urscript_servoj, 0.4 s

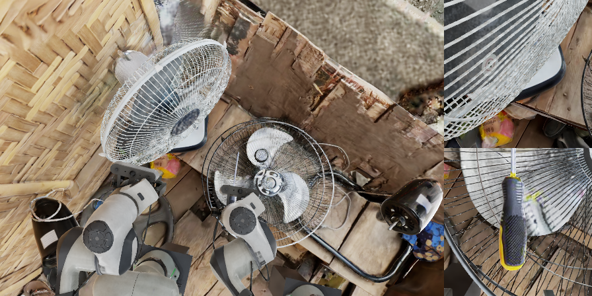R joints 10 -14 42 -141 15 131 37, 280 72 228, -1 4 -100, 7 -100 -4, 65. L joints 4 -64 6 -162 2 124 8, 346 356 393, 45 -1 -89, -2 -100 0, 88. Camera 330 120 1469, 14 3 -99, 22 -98 0
servoj([0.1765, -0.2402, 0.7329, -2.4537, 0.2672, 2.2809, 0.6507]) # right
rq_move(65) # right
servoj([0.0680, -1.1143, 0.1067, -2.8324, 0.0418, 2.1692, 0.1381]) # left
rq_move(0) # left

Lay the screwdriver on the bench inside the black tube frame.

servoj([0.1570, -0.1682, 0.7702, -2.4204, 0.2029, 2.3120, 0.7275]) # right
rq_move(64) # right
